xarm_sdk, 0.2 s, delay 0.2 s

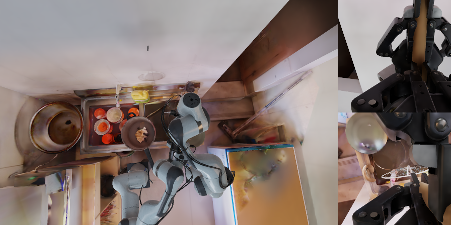R 394 -118 614, -5 5 -100, 24 97 4, 11. L 360 -115 704, 94 -23 26, 23 97 6, 10. Camera 267 -11 1568, 16 -5 -99, -11 -99 3
right.set_servo_cartesian([393.6, -118.2, 614.3, 178.0, -3.3, 166.4])
right.set_gripper_position(108)
left.set_servo_cartesian([360.1, -115.4, 704.1, 12.1, 74.8, -1.5])
left.set_gripper_position(98)

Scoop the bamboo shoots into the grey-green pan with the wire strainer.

right.set_servo_cartesian([394.6, -117.4, 615.2, 178.0, -3.4, 166.6])
right.set_gripper_position(0)
left.set_servo_cartesian([359.5, -115.5, 703.7, 12.0, 74.8, -1.6])
left.set_gripper_position(321)
